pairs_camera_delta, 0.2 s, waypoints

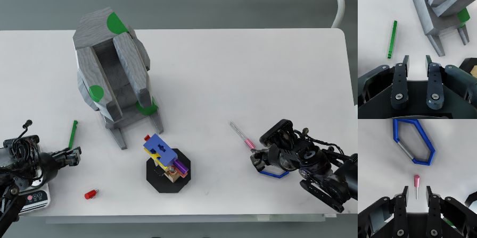R 232 83 1141, -27 -7 96, -77 61 -18, 37. L -292 90 1090, 32 -24 92, 93 -10 -35, 31. Camera 1183, 0 -28 -96

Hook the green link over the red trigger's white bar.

R: position x=+0 y=+0 z=+0 grip=-1 | L: position x=-20 y=-9 z=+23 rotation rx=+4.1 ry=-10.1 rz=+7.5 grip=-1
